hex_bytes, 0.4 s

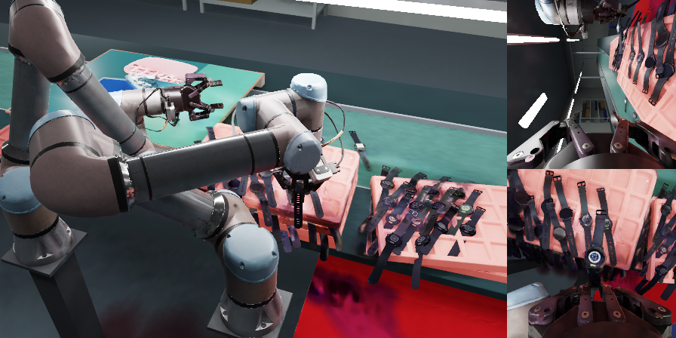R 114 728 837, -1 100 -1, 100 1 -8, 19. L -95 611 1157, 97 0 23, 0 100 0, 68. Camera 940, 0 61 79, 100 0 0

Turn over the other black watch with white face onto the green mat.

800800800800800800FF97F48017FF7F780180038B
